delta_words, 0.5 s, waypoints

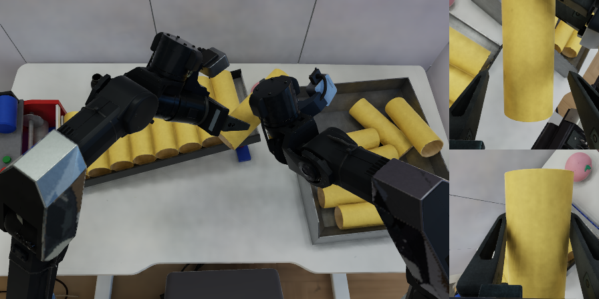R 100 596 437, -4 48 88, 59 72 -36, 54. L 19 592 381, 71 66 25, 60 -36 -72, 77. Camera 863, 1 88 47, 100 -1 0

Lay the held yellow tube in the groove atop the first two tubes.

R tipaway 0 close 12 L right 16 down 23 tipaway 0 close 35
